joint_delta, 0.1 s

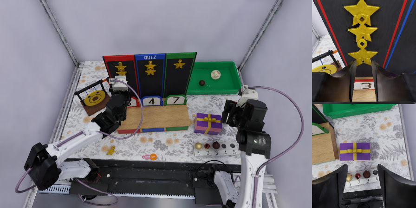R joints -9 49 70 -57 -2 -1, 226 -331 305, 82 -8 -57, -10 -99 0, 58. L joints -41 71 49 17 -46 -1, 363 155 293, 99 9 -4, 9 -100 -3, 31. Camera -148 -20 999, 51 1 -86, 4 -100 1

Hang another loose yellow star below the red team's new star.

R500500500500500500501 L501505504504501498488
